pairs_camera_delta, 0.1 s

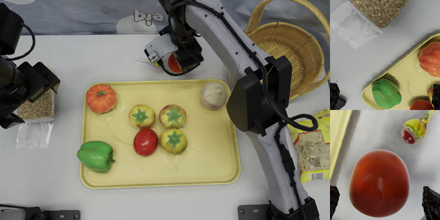R 42 -152 749, -2 31 95, -47 -84 26, 84. L -286 -13 582, 0 32 95, 67 -70 24, 94. Camera 721, 1 -32 -95

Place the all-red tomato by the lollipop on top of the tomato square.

R: position x=+5 y=+3 z=+15 rotation rx=-0.9 ry=+1.2 rz=+0.6 grip=-1 | L: position x=+0 y=+0 z=+0 rotation rx=+0.0 ry=+0.0 rz=-0.1
